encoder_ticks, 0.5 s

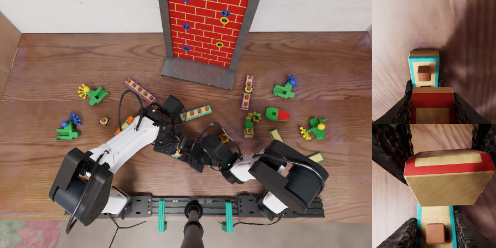R joints 49 98 18 43 -22 -11, 187 44 18, 23 78 -58, 95 -32 -5, 31. L joints -34 90 54 -51 14 -106, 205 71 62, -7 -22 -97, 95 -32 0, 31. Camera 0 21 873, 34 1 -94, 0 -100 -1
2602,3164,2252,2536,1800,1918,31,1656,3070,2667,1463,2208,846,31

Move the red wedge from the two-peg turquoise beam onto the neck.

2599,3180,2226,2526,1823,1916,20,1652,3071,2691,1432,2194,855,20
